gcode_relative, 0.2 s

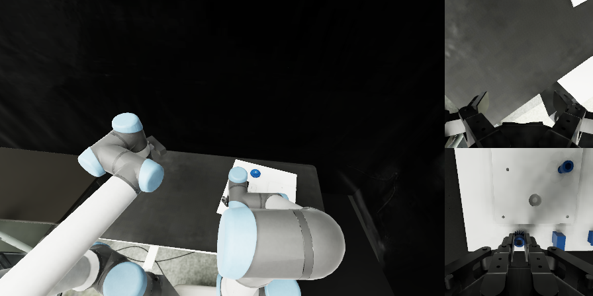R 358 -108 38, -1 0 -100, -27 -96 1, 13. L 336 247 307, 3 0 -100, -68 -74 -2, 85. Camera -127 -43 964, 70 1 -71, 3 -100 3

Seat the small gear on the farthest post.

T1 G91 G1 X0.5 Y0.1 Z17.3 A0.0 B0.1 C0.0 S0.3
